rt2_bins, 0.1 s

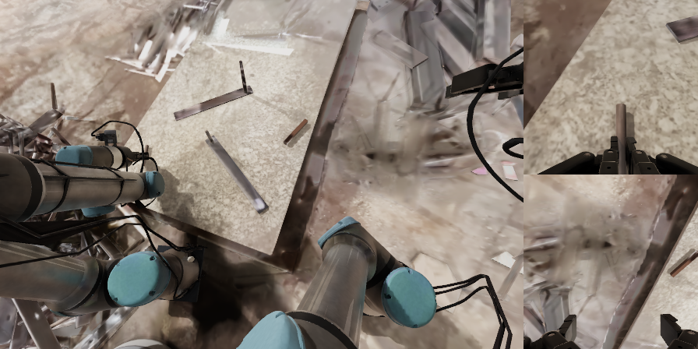R 371 -372 423, 47 -2 -88, 2 100 -1, 88. L 408 518 21, 47 4 -88, 9 -100 0, 11. Camera 60 -7 758, 37 6 -93, 6 -100 -5

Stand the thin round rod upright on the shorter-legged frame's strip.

0 128 128 128 128 128 128 0 128 128 131 128 128 128 255
